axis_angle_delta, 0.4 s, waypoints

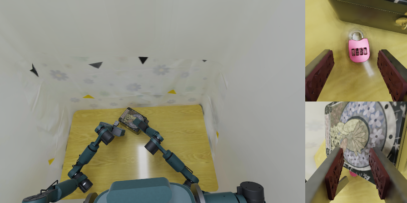R 480 38 107, 57 44 -69, -38 -60 -70, 24. L 472 180 58, 31 -18 -94, -44 -90 2, 43. Camera 63 -34 1166, 48 -3 -88, -8 -100 -1

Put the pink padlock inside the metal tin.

right position: 0.2 -0.4 -0.2; rotation: 0.44 -0.11 -0.89 0.5; gripper: 2.4
left position: -1.0 -0.5 -0.6; rotation: 0.31 -0.49 0.82 3.2; gripper: 5.0
